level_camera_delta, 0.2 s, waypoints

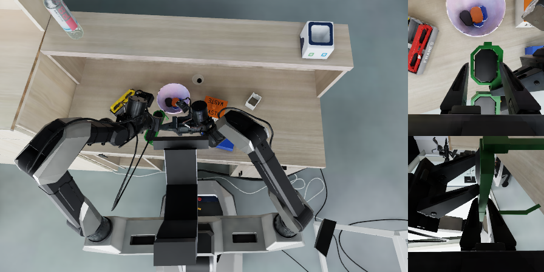R -179 833 297, -99 11 -1, 11 99 6, 10. L -196 814 331, 25 81 53, 95 -9 -31, 41. Camera 1002, -1 95 30, 100 1 0

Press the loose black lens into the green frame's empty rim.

R500500500500500500490 L501490501501500499493
